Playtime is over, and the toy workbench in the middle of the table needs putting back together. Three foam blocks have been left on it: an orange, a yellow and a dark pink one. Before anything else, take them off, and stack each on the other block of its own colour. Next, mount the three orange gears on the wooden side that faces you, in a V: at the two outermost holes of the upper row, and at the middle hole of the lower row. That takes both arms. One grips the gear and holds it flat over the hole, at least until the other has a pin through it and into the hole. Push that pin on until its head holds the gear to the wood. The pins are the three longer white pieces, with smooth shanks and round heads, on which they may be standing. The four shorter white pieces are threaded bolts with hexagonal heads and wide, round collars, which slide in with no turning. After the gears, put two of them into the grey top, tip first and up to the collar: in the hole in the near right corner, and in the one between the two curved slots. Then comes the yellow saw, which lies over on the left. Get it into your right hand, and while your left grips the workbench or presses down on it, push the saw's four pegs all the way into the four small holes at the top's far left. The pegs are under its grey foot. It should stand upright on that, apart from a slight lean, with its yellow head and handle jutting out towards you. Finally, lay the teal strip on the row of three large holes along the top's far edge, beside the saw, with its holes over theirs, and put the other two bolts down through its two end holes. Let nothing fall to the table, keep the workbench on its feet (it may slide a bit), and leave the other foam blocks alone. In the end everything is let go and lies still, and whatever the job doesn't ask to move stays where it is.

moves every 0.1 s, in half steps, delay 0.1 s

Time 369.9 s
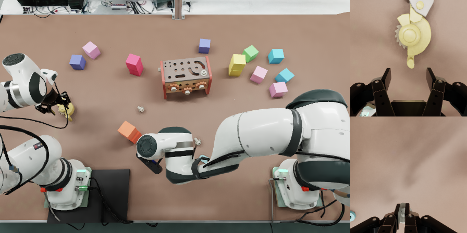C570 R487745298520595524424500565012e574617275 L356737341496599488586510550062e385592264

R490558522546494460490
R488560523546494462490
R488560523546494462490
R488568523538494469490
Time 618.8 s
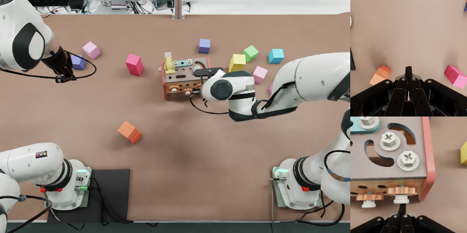C570 R529734367496589545600500510001e604599291 L396679351500600500499500600001e388602232

R494494506
R496494506
R496492506
R496492506
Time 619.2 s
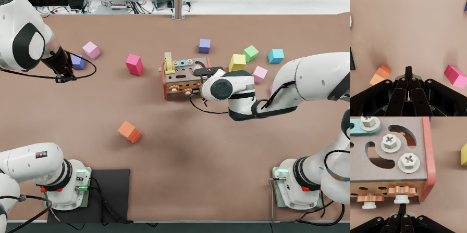C570 R529734368496589545599500510001e604599291 L396679351500600500499500600001e388602232

R496492506
R497492503
R496494501
R496494499
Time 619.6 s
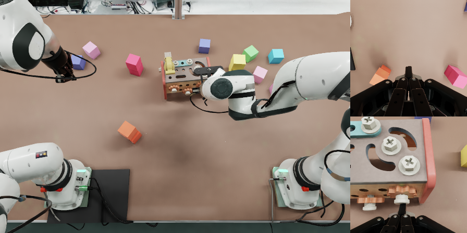C570 R529733369496589545599499510001e604599291 L396679351500600500499500600001e388602232

R496496499
R497496499
R497496499
R497496499
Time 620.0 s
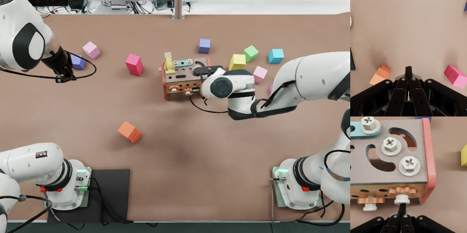C570 R528733369496589545600500510001e604599291 L396679351500600500499500600001e388602232

hold
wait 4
R495488472499500503500
R490478444498502507500
R492478444500502506500
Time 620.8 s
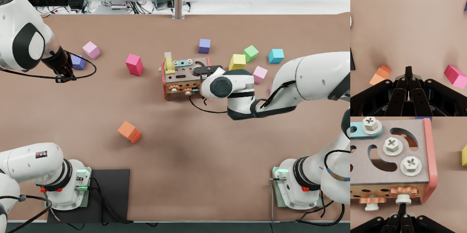C570 R527732367495590544599501510001e604599291 L396679351500600500499500600001e388602232

R478498444499504515500
R463520451497508522500
R454536460498508526500
R452548476498506526500
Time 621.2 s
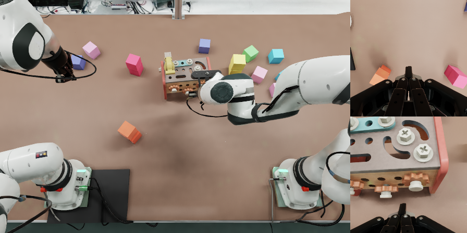C570 R522731361489589543599508510001e605598289 L396679351500600500499500600001e388602232

R456556489499506521500
R460554500498506520500
R463548508499504515500
R465540507500504513500
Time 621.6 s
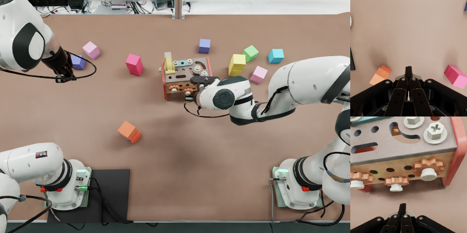C570 R515737358479588542598520507001e600601292 L396679351500600500499500600001e388602232

R472532511501502510500
R477526514501502508500
R484522516500502506500
R487522519
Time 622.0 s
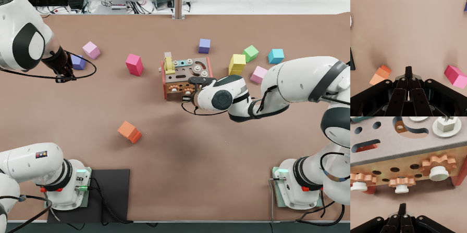C570 R512739359476587542597523506001e596603293 L396679351500600500499500600001e388602232

R489522518
R492522513
R494520508
R497518505
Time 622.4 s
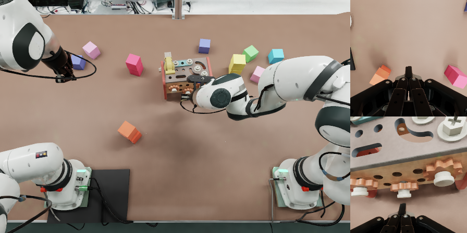C570 R511740362476587543597524506001e594605294 L396679351500600500499500600001e388602232

R499518504
R499516503
R499516503
R501514502
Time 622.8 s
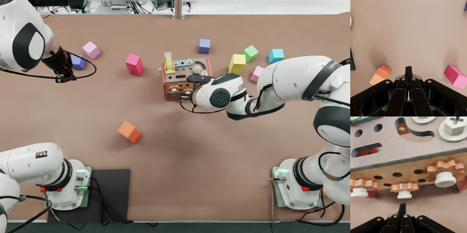C570 R511741362475587543597524506001e594605295 L396679351500600500499500600001e388602232

R499512503
R498506501
hold
R497496497
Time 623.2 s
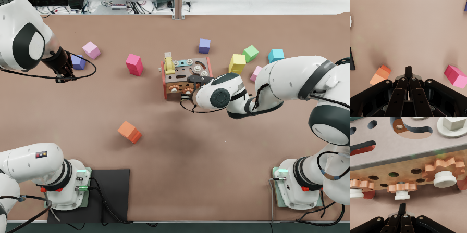C570 R511743362475587542597525506001e592606296 L396679351500600500499500600001e388602232

R499496498
R502496499
R504496501
R504496501
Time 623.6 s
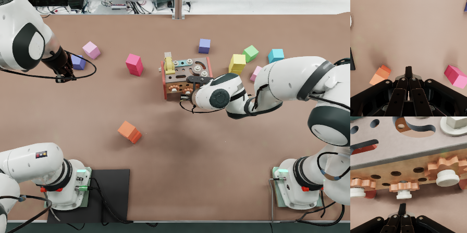C570 R510742362475587543597525506001e592606295 L396679351500600500499500600001e388602232

R504496499
R504496499
R504496499
R504496499
R504496499
R504496499
R504496499
R504498499
R504498499
R504498499
R504498499
R504498499
R504500499
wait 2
R501502502
R499504504
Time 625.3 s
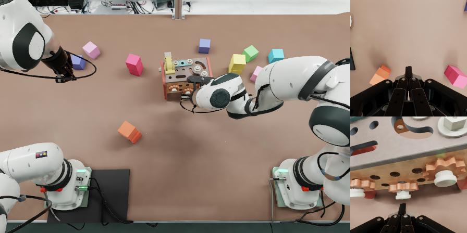C570 R511742362475587543597525505001e592606295 L396679351500600500499500600001e388602232

R500504506
R501506508
R499506509
R498506507
R498506507
R496506508
R497506509
R497506509
R495506512
R495508512
R495506510
R493504511
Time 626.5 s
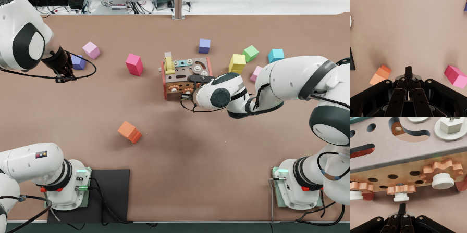C570 R512742363476587543597525505001e593606296 L396679351500600500499500600001e388602232

R492504509
R492502509
R490500509
R490500509
R491498511
R490496509
R490496509
R490496508
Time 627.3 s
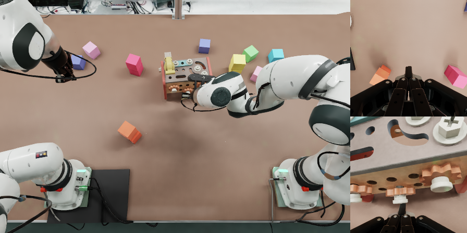C570 R512742364476587543597524505001e593606296 L396679351500600500499500600001e388602232

R489494506
R489494506
R489494506
R489494504
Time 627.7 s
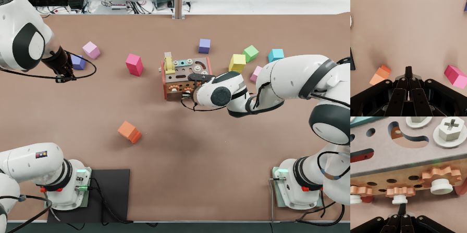C570 R512742365476587543597524506001e593606296 L396679351500600500499500600001e388602232

R489494504
R488496502
R488496502
R490496501
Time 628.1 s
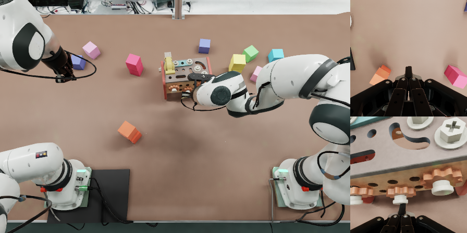C570 R511741365475587543597525506001e593606296 L396679351500600500499500600001e388602232

R494498502
hold
hold
hold
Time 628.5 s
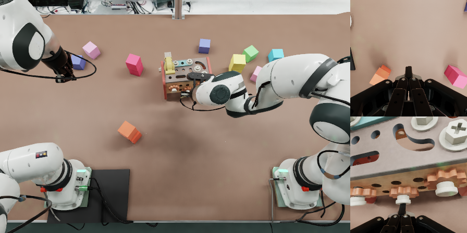C570 R511741365475587543597525506001e593606296 L396679351500600500499500600001e388602232

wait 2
R500484473501500497500
R498468448504500494500
R471460442514500485500
R453458446520498477500
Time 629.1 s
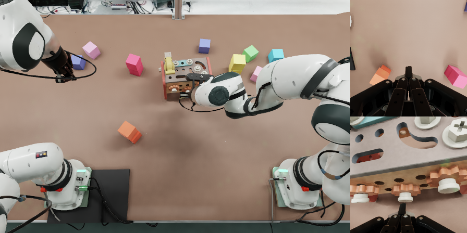C570 R509739363476587544597523506001e594606295 L396679351500600500499500600001e388602232

R452466457518498477500
R446478477519498479500
R449490498517498482500
R454498513515498482500
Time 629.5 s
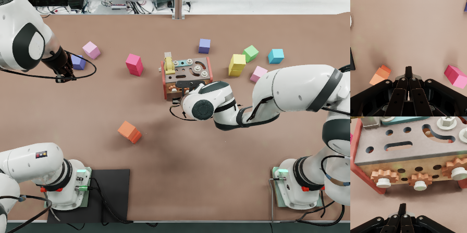C570 R502733356487584553599510509001e593604289 L396679351500600500499500600001e388602232

R452508515512498486500
R456514512509500489500
R461518515508500491500
R468518517506500494500
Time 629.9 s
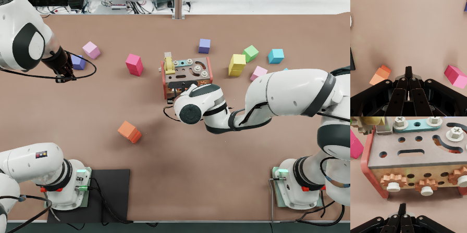C570 R498732358493582557600503509001e590606289 L396679351500600500499500600001e388602232

R471518520505500496500
R475516521
R476514523503500497500
R479514519
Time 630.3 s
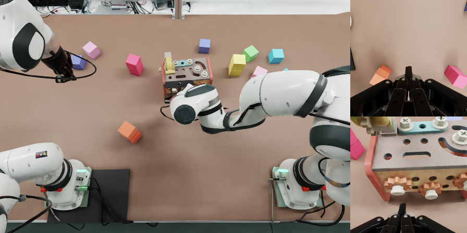C570 R496733360494581558600501509001e587608289 L396679351500600500499500600001e388602232

R482512516
R485512513
R487512511
R489512510
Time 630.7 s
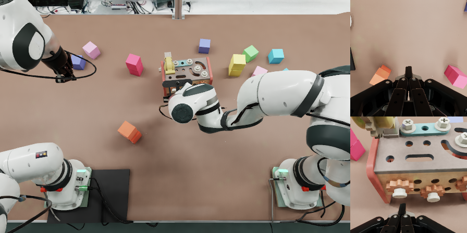C570 R495733361495581558600500509001e586608290 L396679351500600500499500600001e388602232

R489512510
R490512508
R492510507
R494506502
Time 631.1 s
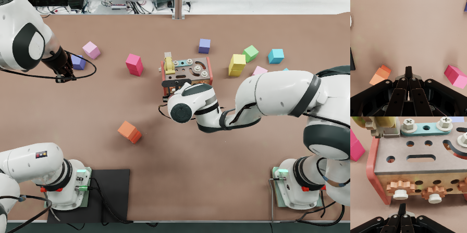C570 R494734362495581558600499509001e585609290 L396679351500600500499500600001e388602232

R496500499
R496496495
R498496494
R501496496
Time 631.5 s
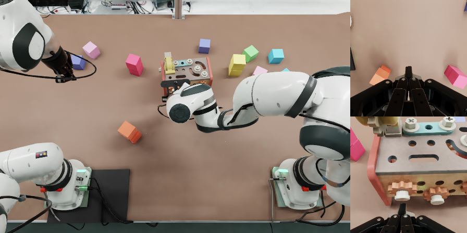C570 R493734362495581559600499509001e584610290 L396679351500600500499500600001e388602232

R504498499
R504498499
R504498499
R503498497
R503498497
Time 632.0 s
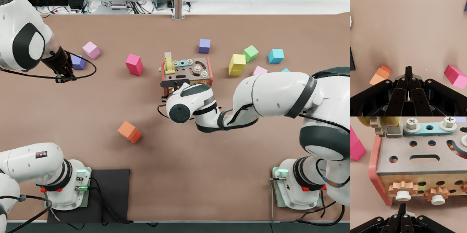C570 R494734362495581559600499510001e584610290 L396679351500600500499500600001e388602232

R505498496
R505498496
R505498496
R505498496
R505498496
R503498497
R504498499
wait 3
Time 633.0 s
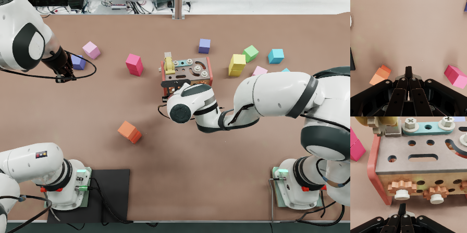C570 R494734362495581559600500509001e584610290 L396679351500600500499500600001e388602232

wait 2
R497502503
R497502505
R496504508
R495506510
R495506510
R495506510
R495506512
R496506514
R494506515
R494506513
R493506511
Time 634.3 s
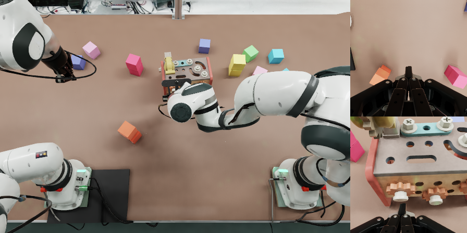C570 R495734363495581558600500509001e585610290 L396679351500600500499500600001e388602232

R491508511
R490506509
R490504509
R490504509
R490502509
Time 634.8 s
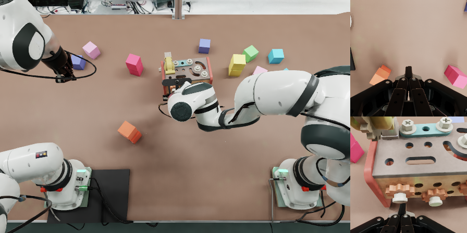C570 R495734363495581558600501508001e585610290 L396679351500600500499500600001e388602232

R490502509
R492500509
R492500509
R492500509
R492500509
R494498506
R494498506
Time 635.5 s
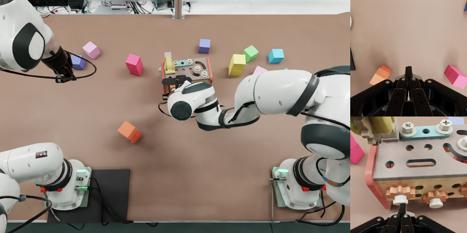C570 R494733365494581559600501508001e585610290 L396679351500600500499500600001e388602232

R494498506
R494498506
R494498506
R496500506
R496500506
R497500505
R497502503
R496504501
R498504501
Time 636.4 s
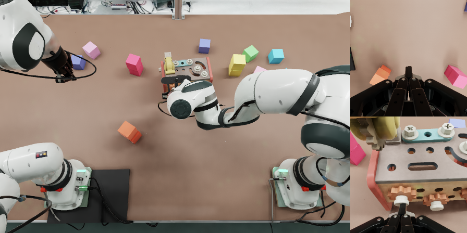C570 R494732365494581559600500509001e585610291 L396679351500600500499500600001e388602232

R498504501
hold
hold
hold
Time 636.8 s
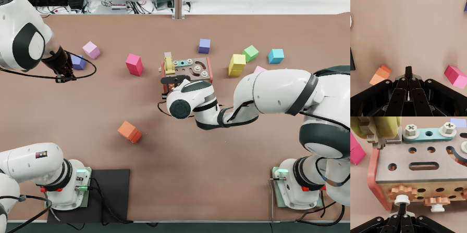C570 R493733365495581559600500509001e584610291 L396679351500600500499500600001e388602232

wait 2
R507482475
R514466451
R532442437498500501540
R552418428498500501540
R581398432496500499540
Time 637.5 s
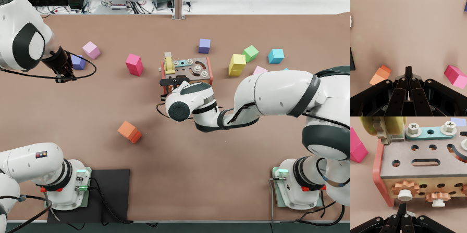C570 R493731362494581558600500510009e586608289 L396679351500600500499500600001e388602232

R602388438494500500540
R614384444494500500533
R622386448492500501520
R596420458494500500508
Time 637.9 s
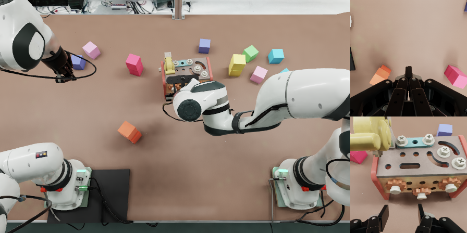C570 R502716355495583556600500509056e599600284 L396679351500600500499500600001e388602232

R569452467
R543482478
R527500485
R520504489
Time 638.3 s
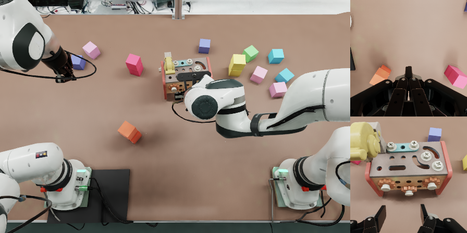C570 R510708352495583555600500509060e610594280 L396679351500600500499500600001e388602232

R516502491
R512498492
R509494495
R505492496
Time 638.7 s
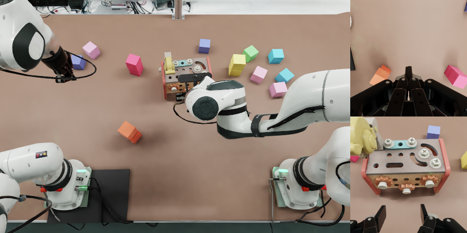C570 R512709351496584554600499509060e611594280 L396679351500600500499500600001e388602232

R503492497
R501494497
hold
hold
